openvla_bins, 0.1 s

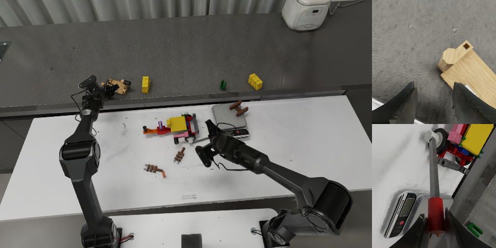R 109 48 863, -9 -11 99, -55 -82 -14, 16. L -371 -144 1051, -14 -28 95, 86 -51 -3, 35. Camera 933, -2 -53 -85

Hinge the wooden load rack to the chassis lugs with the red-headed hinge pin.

128 128 128 128 128 128 0 127 125 126 131 127 129 92
